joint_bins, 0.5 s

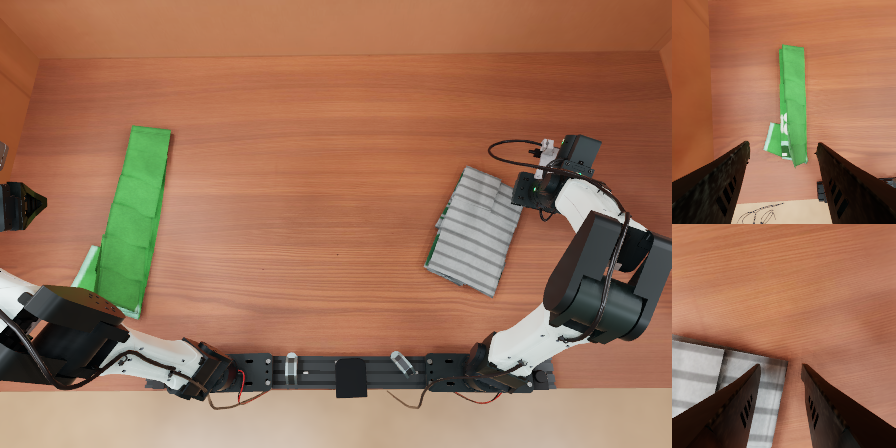R joints -22 106 59 -20 -3 -7, 371 -395 30, 38 -11 -92, -26 -97 0, 43. L joints 55 105 119 -90 23 57, 257 513 288, 45 -4 -89, -7 -100 1, 63. Camera 12 12 890, 32 1 -95, 0 -100 -1

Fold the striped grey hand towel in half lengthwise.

128 127 129 125 129 128 0 128 128 128 128 128 128 174
